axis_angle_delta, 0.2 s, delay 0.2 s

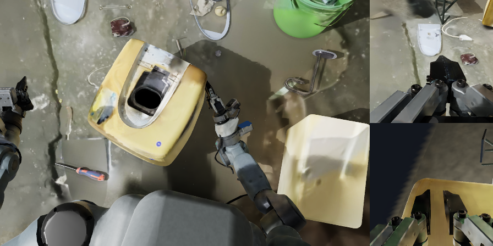R 506 38 279, 67 58 47, 35 31 -89, 15. L 337 568 433, 88 24 -42, 26 -97 0, 0. Camera 104 17 1443, 20 5 -98, 23 -97 0

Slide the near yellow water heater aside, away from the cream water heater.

right position: 0.3 1.7 0.8; rotation: 0.40 -0.40 0.82 1.3; gripper: 1.5
left position: 0.0 0.0 0.0; rotation: -0.49 0.84 0.22 0.1
